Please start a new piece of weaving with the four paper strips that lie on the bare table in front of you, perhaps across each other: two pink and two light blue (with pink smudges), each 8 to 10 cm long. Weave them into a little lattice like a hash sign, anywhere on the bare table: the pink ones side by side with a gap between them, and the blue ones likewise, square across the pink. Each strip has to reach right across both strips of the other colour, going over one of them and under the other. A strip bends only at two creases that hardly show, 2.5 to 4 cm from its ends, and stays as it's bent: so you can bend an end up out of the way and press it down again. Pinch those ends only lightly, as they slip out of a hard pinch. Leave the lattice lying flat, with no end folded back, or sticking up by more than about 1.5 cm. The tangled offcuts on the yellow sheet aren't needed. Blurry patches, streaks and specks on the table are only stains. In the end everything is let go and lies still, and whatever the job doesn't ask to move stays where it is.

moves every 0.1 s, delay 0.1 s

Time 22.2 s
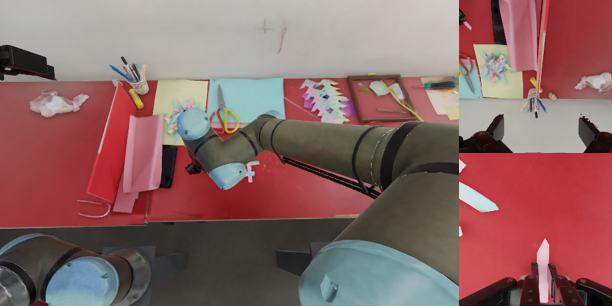C567 R481691310500600500420500441013 L408584320499587549400501498088

hold
R500495500
R500489500
R508483499500507500500
R516481499500513500500
R539487495500530500500
R555493492500542500500
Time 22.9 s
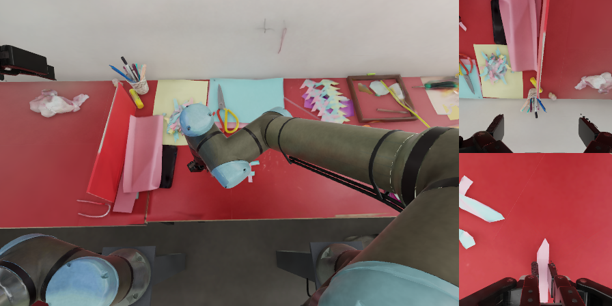C567 R487685309500600499412500453013 L408584320499587549400501498088

R551502493501540500500
R534507496501527500500
R514507499500511500500
R506502499500505500500
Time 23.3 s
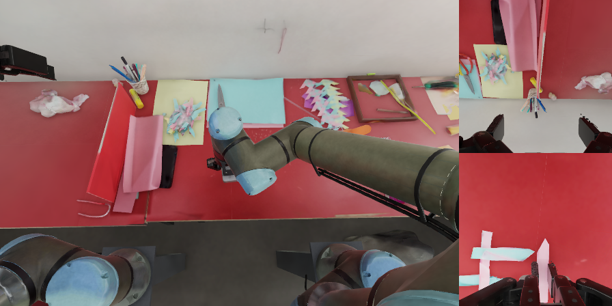C567 R502687307500600500400500491013 L408584320499587549400501498088

hold
hold
hold
hold
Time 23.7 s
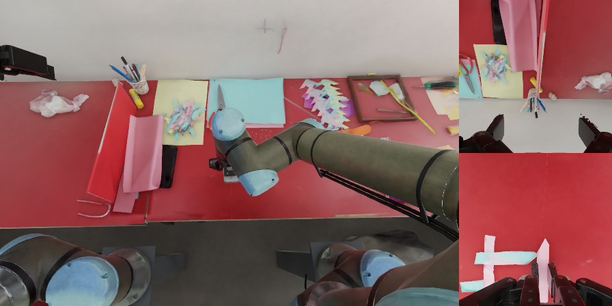C567 R501687307500600500400500492013 L408584320499587549400501498088

R505503501
R510507502500499500500
R515508502
R515507501
R514504500
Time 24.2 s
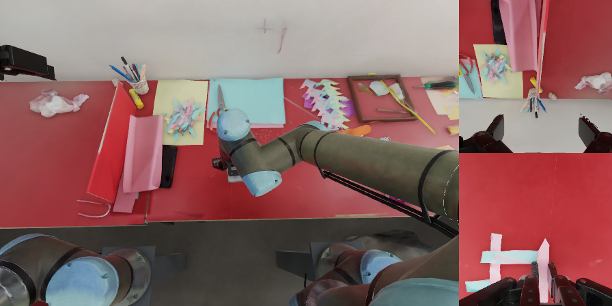C567 R505689308500600500400500491013 L408584320499587549400501498088

R512502500
R509501500
R506502500
R503501500500500500513
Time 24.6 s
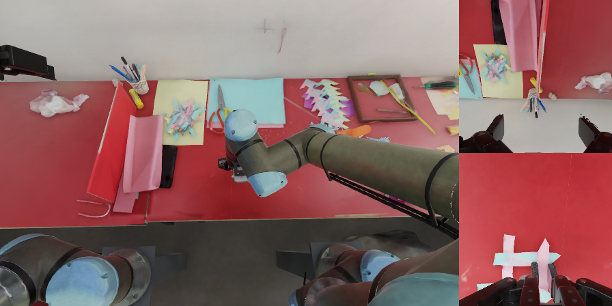C567 R509689308500600500400500491013 L408584320499587549400501498088

R501501500500500500513
R501501499500500500512
hold
hold
